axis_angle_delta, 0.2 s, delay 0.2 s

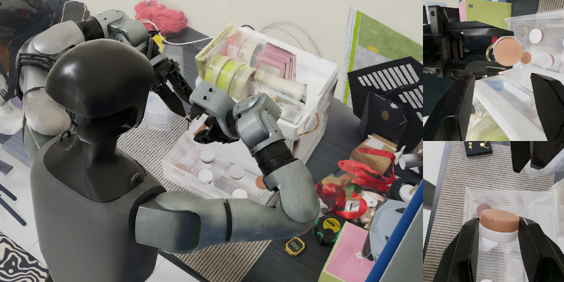R 242 -6 230, -9 67 -74, 99 14 0, 29. L 253 43 258, -13 -87 -48, -4 48 -87, 46. Camera -275 -425 1093, 47 37 -80, 61 -79 0

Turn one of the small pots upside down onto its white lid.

right position: -0.1 0.4 0.6; rotation: 0.81 0.28 -0.51 3.0; gripper: 1.8
left position: -0.5 -0.2 -0.3; rotation: 0.20 0.87 -0.45 2.4; gripper: 4.6
